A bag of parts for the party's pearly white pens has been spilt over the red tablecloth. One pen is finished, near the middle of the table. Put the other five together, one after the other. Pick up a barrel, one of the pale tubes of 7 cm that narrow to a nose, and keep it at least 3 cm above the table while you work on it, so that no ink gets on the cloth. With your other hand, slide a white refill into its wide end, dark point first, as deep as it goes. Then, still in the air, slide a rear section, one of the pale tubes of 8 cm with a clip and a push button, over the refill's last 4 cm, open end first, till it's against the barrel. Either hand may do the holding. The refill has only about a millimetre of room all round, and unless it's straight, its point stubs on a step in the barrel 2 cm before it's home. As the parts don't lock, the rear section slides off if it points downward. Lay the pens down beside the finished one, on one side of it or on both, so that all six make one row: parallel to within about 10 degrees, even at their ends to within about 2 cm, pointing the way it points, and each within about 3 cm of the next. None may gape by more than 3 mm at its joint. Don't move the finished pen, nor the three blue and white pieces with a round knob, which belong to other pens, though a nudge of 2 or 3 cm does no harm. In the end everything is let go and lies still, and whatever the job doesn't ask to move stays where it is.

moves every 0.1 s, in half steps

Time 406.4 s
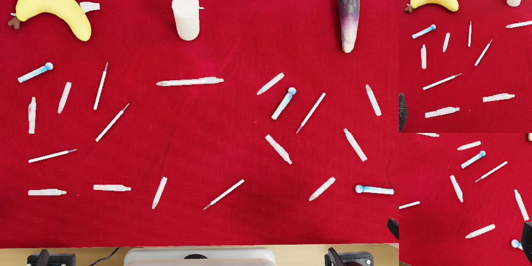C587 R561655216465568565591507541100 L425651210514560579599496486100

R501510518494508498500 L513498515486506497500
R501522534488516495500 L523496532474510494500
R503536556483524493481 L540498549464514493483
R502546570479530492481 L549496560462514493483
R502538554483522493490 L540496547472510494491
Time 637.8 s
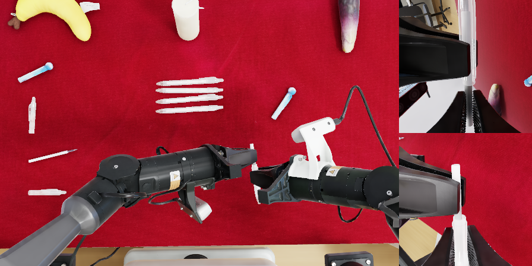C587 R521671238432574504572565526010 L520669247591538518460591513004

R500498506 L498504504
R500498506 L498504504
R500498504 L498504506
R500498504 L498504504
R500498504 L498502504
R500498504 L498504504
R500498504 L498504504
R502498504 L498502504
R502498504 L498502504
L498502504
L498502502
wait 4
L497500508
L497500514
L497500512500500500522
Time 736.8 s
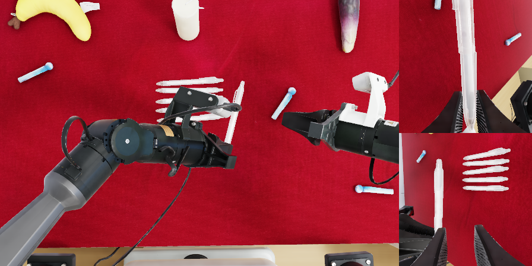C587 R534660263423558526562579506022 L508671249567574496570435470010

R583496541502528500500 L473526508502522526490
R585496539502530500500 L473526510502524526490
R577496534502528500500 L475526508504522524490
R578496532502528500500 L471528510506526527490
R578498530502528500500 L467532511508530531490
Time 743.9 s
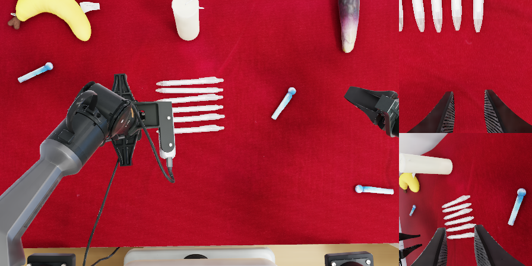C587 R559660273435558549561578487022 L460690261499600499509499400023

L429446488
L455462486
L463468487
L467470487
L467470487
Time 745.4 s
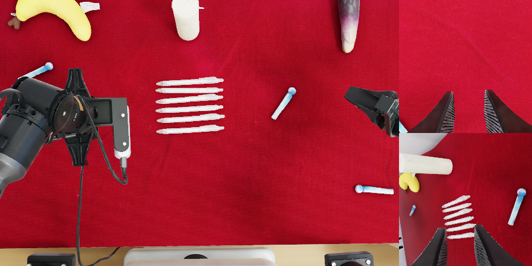C587 R559660273435558549561578487022 L445682261499600499508499400023

L497486488
L497486488
L497486488
L499488490
L500494494
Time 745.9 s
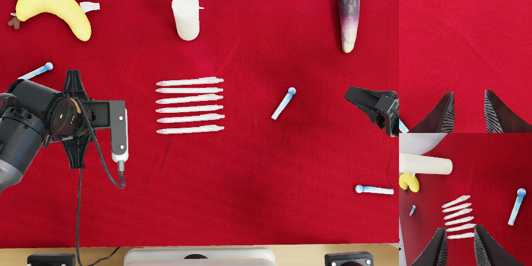C587 R559660273435558549561578487022 L444680260499600499507499400023

hold
hold
hold
hold
hold
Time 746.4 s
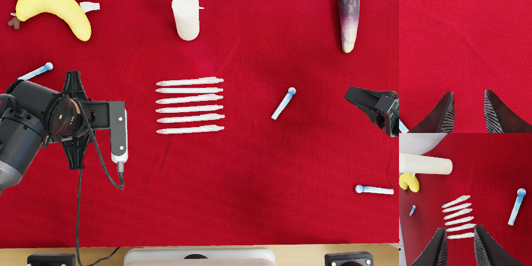C587 R559660273435558549561578487022 L444680259499600499507499400023

hold
hold
hold
hold
hold
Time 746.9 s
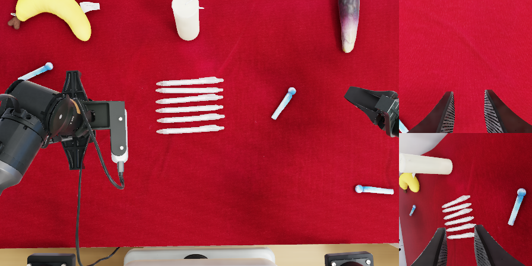C587 R559660273435558549561578487022 L444680259499600499507499400023

hold
hold
hold
hold
hold
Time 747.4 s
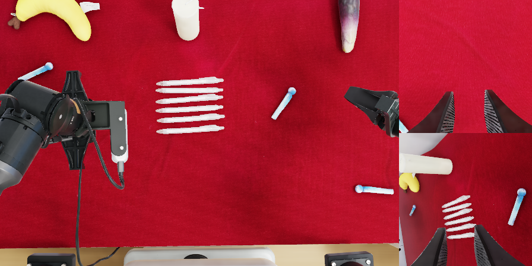C587 R559660273435558549561578487022 L444680259499600499507499400023

done
